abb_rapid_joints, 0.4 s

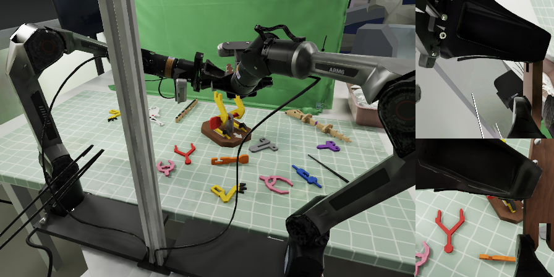R joints 54 66 -56 -31 43 42, 255 -85 257, 67 33 -67, 45 -89 1, 27. L joints -27 90 -61 84 -55 54, 284 -43 280, 13 -97 -19, 51 23 -83, 19. Camera -390 -207 531, 81 25 -54, 29 -96 0
T_ROB_R: MoveAbsJ [53.6,65.8,-56.2,-31.3,42.9,41.8], vmax, fine, tool0;
T_ROB_R: g_MoveTo 26.9;
T_ROB_L: MoveAbsJ [-26.7,89.6,-60.7,83.9,-54.6,54.4], vmax, fine, tool0;
T_ROB_L: g_MoveTo 18.9;

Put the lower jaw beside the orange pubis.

T_ROB_R: g_MoveTo 0.0;
T_ROB_L: MoveAbsJ [-23.9,87.7,-58.9,86.1,-56.8,53.0], vmax, fine, tool0;
T_ROB_L: g_MoveTo 20.3;
